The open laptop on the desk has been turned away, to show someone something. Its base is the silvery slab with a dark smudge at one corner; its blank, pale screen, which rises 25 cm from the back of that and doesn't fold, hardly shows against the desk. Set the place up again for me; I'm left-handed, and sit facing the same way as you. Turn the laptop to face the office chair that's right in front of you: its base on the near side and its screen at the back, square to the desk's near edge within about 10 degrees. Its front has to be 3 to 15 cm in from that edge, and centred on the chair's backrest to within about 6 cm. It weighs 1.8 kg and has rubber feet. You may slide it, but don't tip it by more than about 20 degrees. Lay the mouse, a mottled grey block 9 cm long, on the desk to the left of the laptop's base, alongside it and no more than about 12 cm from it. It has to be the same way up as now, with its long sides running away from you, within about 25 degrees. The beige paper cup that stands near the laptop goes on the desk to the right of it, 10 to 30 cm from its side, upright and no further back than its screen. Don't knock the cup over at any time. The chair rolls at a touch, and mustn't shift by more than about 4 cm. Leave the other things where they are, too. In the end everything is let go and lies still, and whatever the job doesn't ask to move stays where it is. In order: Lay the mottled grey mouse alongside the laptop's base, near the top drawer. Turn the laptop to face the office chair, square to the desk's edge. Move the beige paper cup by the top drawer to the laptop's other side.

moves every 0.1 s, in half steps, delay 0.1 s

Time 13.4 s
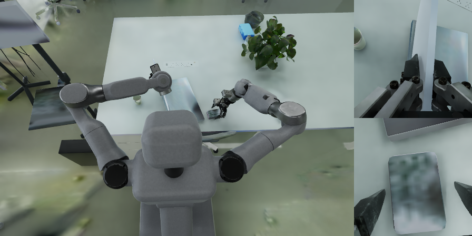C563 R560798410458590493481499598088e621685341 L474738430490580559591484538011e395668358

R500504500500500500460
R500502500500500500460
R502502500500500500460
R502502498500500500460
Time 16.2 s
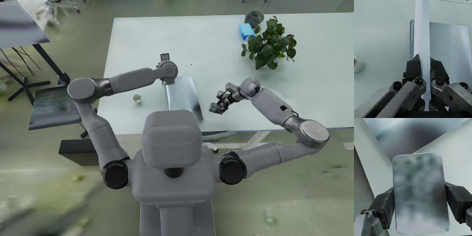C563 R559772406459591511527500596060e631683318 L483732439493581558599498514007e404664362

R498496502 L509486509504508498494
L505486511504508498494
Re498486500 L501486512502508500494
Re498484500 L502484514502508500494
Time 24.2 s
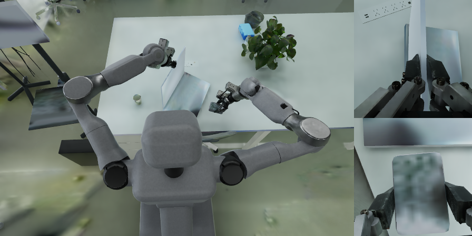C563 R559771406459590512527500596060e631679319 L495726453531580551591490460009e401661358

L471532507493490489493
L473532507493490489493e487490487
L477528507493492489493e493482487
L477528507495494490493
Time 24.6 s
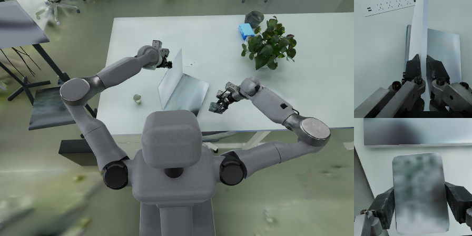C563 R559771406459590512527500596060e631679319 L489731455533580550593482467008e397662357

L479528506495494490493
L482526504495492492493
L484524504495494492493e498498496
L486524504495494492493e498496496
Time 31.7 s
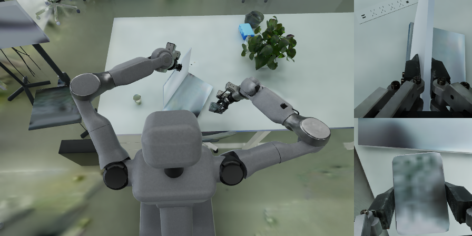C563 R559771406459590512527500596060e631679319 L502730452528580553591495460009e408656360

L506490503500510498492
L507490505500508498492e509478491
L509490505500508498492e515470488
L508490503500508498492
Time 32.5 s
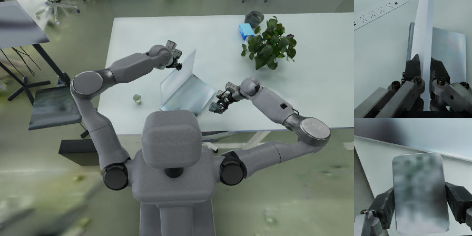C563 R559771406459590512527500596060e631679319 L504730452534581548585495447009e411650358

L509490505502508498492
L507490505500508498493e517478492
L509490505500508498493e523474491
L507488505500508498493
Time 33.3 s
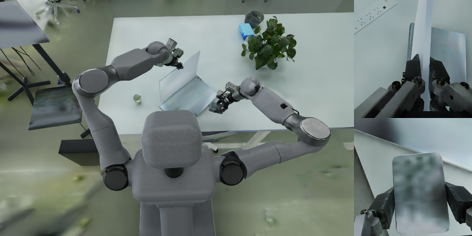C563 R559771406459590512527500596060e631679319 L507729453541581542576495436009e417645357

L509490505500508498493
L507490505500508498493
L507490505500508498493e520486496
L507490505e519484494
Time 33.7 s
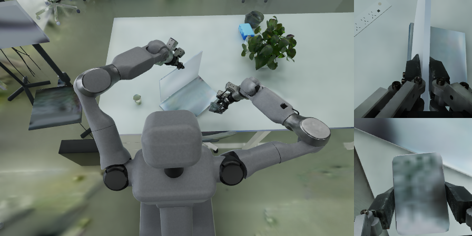C563 R559771406459590512527500596060e631679319 L509729453544581539571495430008e419644357

L503488506
L499490506
L500488504
L502488504
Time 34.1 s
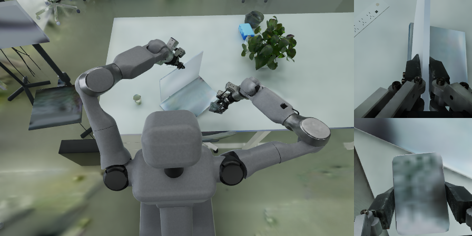C563 R559771406459590512527500596060e631679319 L509729453544581539570496429008e421643356

L502488504
L502488504
L502490504
L500494504
hold
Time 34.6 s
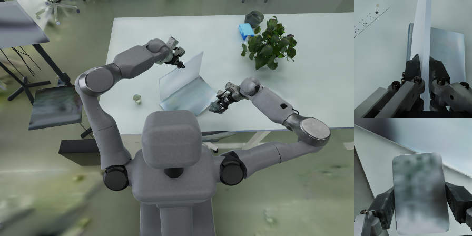C563 R559771406459590512527500596060e631679319 L509728453545581539571495429009e421642356

hold
hold
L489510513493496495493
L479522524489494491493
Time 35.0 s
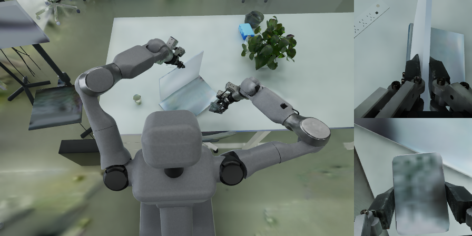C563 R559771406459590512527500596060e631679319 L510728453545580538571494430009e421643357

L467536532487492489492
L465540532487494491492
L471538527487494491492e510524519
L473538525487494493492e516520516
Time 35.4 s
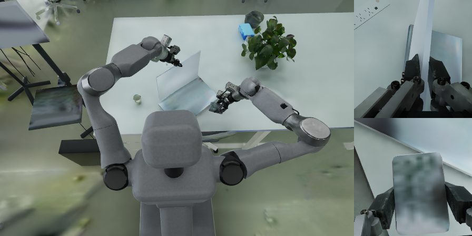C563 R559771406459590512527500596060e631679319 L505733459550579534572482433010e420649360

L474538521489496495492
L476538519489494495492
L479536514490494497492
L481534512492496497491
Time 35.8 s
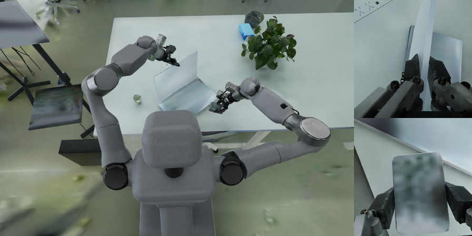C563 R559771406459590512527500596060e631679319 L501737464554579530573474437010e422653364

L483532508492498497491
L485530506492498497491e515510508
L490524501494498501515e515502504
L492520497496498504515
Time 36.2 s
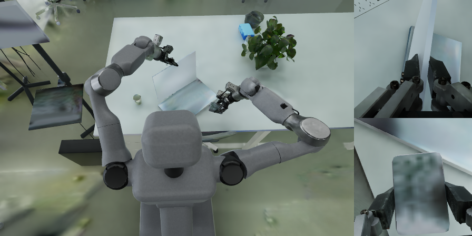C563 R559771406459590512527500596060e631679319 L499740467556578528573469440011e423656365

L499520488496500502512
L494540481494502505500
L492546479493502507500
L492544479491502507500
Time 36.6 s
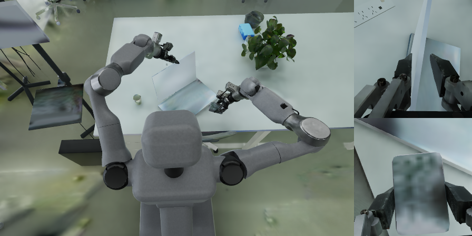C563 R559771406459590512527500596060e631679319 L499737468557577530573469439024e423656365

L496532484494500505500
L490532479
L482536466
L483524476498500500477
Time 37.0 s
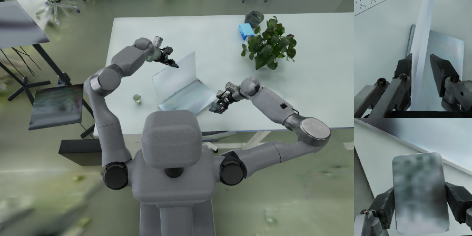C563 R559771406459590512527500596060e631679319 L497744464556578529574469440024e422656365

L497510488498502500477
L503500494498502500485
L508498497500500500489
L510500497500500498489
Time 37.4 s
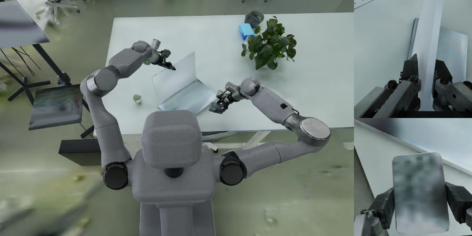C563 R559771406459590512527500596060e631679319 L495745463555579528574470440013e419655364

L510498495500502498489
L511492493502502502490
L517484488
L522478481504502504490
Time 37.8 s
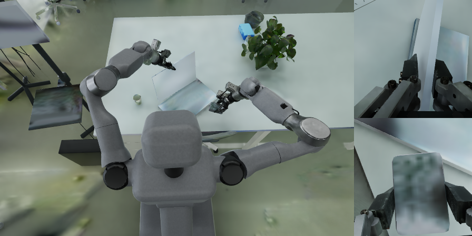C563 R559771406459590512527500596060e631679319 L495745463554579529575471440013e420654363

L524474479507502505490e514460480
L526470477507502505490e516458478
L524472477507502507490
L524472479509502507490
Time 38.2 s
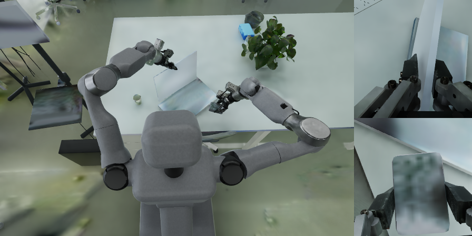C563 R559771406459590512527500596060e631679319 L498740459550580533576478439013e421647360

L526472479509502505490
L528470477509502505490
L527468475509502507490
L529468473509502507490
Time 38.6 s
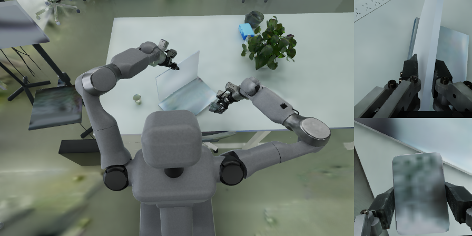C563 R559771406459590512527500596060e631679319 L501736456546581537577485438013e423642356

L529468475511502507490
L529470475511502507490
L529470475511500507490
L520480484506500503490e497490490
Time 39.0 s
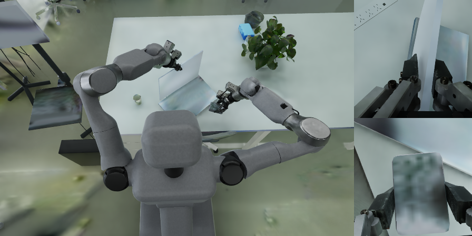C563 R559771406459590512527500596060e631679319 L505731451541581543578494437013e425636352

L513488493e490502499
L508494499
L506494499
L506494499
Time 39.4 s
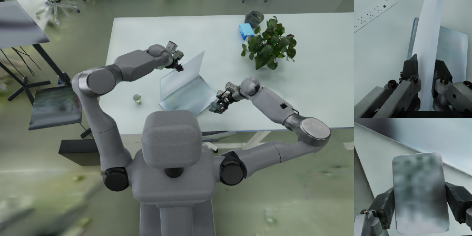C563 R559771406459590512527500596060e631679319 L507730450540580544578496437013e425635351

L506494501
L506494501
L504496502
L504496502
L504496502
L504496502
L504496502
L504496502
L504496502
L504496502
L504496502
L506494501500502498490
L506494501500504498490
L506494503500506498490
L508494503500508498490
L510494503500510498490
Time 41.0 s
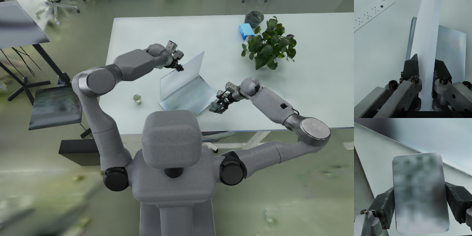C563 R559771406459590512527500596060e631679319 L507730450542581542575496434011e424636352

L510492503502510498490
L510492503502510498491
L510492503500510498491
L514492502500510496491
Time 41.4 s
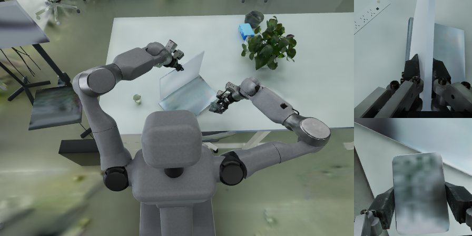C563 R559771406459590512527500596060e631679319 L508730450544581539570496429010e424637353

L512490503500510498491
L508490501500510498492
L508488503502510498492
L510486503502510496492
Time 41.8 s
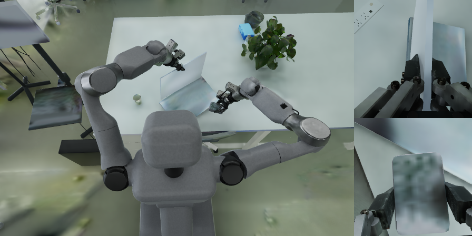C563 R559771406459590512527500596060e631679319 L509730450547581536565496424010e425638354

L509486505500510498492
L509486507500510498492
L500500500500500500493
L500500500500500500493
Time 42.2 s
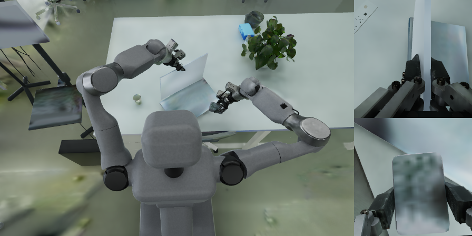C563 R559771406459590512527500596060e631679319 L510731450548581534561497421008e425640355

L505496489498508500494
L504496496498502498494
L504498496498500498494
L504498496
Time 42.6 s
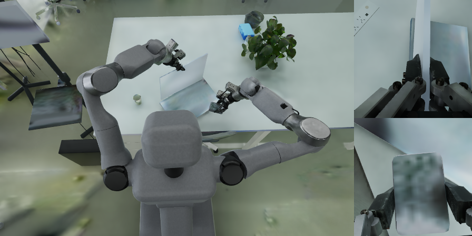C563 R559771406459590512527500596060e631679319 L510731450548581533560497420008e425640356

L493510511493496495494
L483524526487492489494
L477532533485490488494
L479530532487490489494
L487526530489490491494
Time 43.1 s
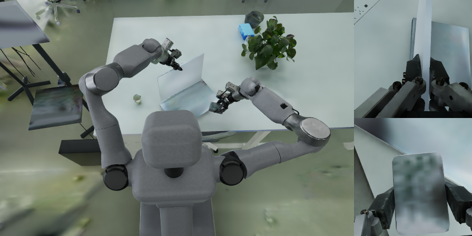C563 R559771406459590512527500596060e631679319 L505736455551581529564487424008e424646359

L489522527491490491494
L491522525493492491493
L492522523493494493492
L494520519493494495492
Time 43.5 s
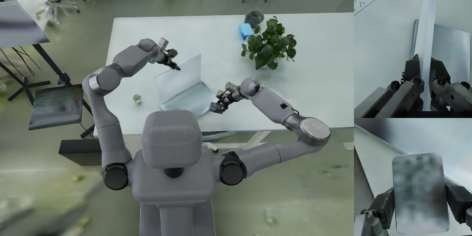C563 R559771406459590512527500596060e631679319 L502741459554580526567478429010e423652363

L496518517496494496492
L499510510498498498515
L503504506500500500515
L498506504500500502512
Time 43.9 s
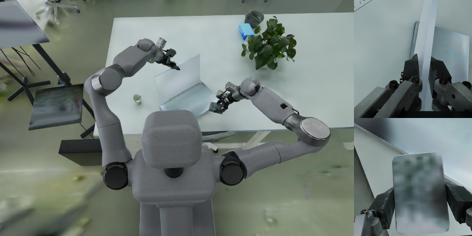C563 R559771406459590512527500596060e631679319 L503743461556579525568473432016e424655365

L490508503
L490510501
L490510501
L492508501
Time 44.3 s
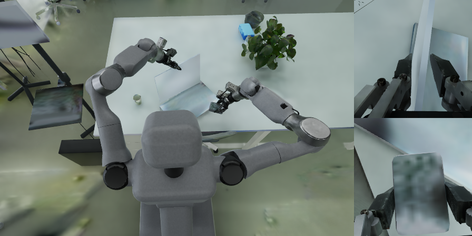C563 R559771406459590512527500596060e631679319 L503742462556579525568473431024e424655365

L500508504
L509508505
L511506507
L511504507
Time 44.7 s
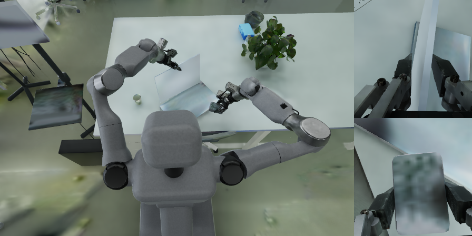C563 R559771406459590512527500596060e631679319 L504745462555580525568474432024e426656366

L511502507
L511502507
L509500505
L504498504502500498476
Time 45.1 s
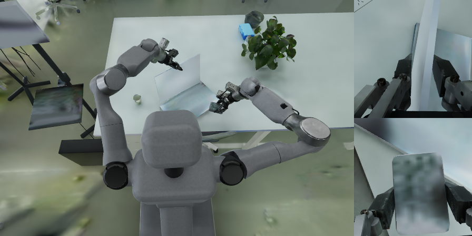C563 R559771406459590512527500596060e631679319 L505745463555580525568474432024e427657367

L502498502502500498477
L500500500500500500486e508494499
L502498500500500500489e510494499
L502498500500500502489
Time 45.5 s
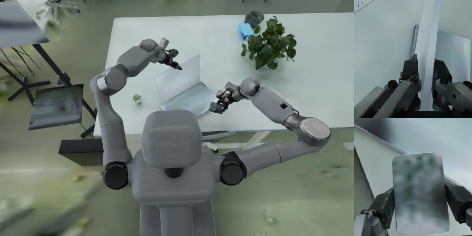C563 R559771406459590512527500596060e631679319 L505745464556579525568474432012e428657367

L502498500500500500489
hold
hold
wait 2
L504494496502500502490
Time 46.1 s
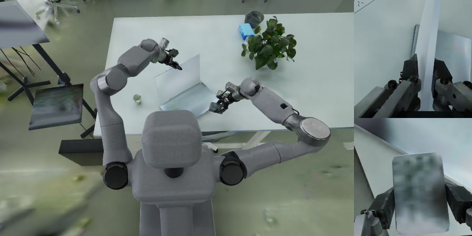C563 R559771406459590512527500596060e631679319 L505745464555579525568474432013e428657367

L505488493
L511480487504498504490
L514474482506498503490
L519466476507500505490
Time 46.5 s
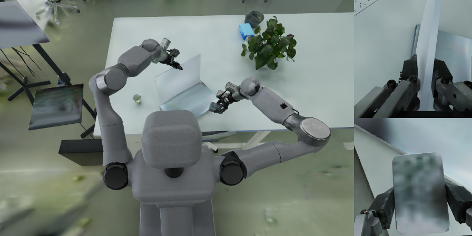C563 R559771406459590512527500596060e631679319 L506743462553580528570478432013e428653365

L521462474507498505490
L523460471509498505490
L525460471511498507490
L525460469511498505490
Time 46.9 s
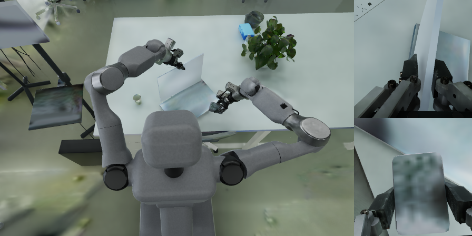C563 R559771406459590512527500596060e631679319 L510737457548581533572485432013e428645360

L525460469511500505490e493468475
L523466473509500505490
L521468476508498503490
L515476486506500501490
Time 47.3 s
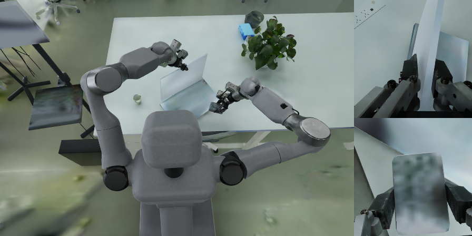C563 R559771406459590512527500596060e631679319 L514731451544581539573493432013e428639356

L510484495502504498490
L506490503500508498490e489510507
L509490505500510498490
L511488505500508496490
